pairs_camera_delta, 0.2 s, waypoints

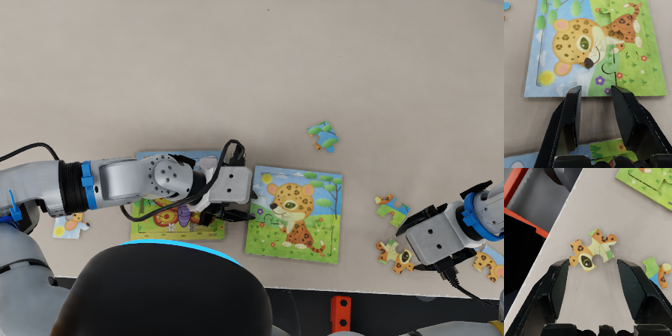R 238 120 634, -45 47 76, -41 -86 29, 49. L -3 61 672, 74 29 60, -12 94 -32, 29. Camera 672, 0 -31 -95

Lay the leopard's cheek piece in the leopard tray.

R: position x=-2 y=+2 z=+0 rotation rx=-0.3 ry=+2.7 rz=+11.7 grip=-1 | L: position x=-7 y=+5 z=+7 rotation rx=-1.2 ry=-2.3 rz=+0.2 grip=+1
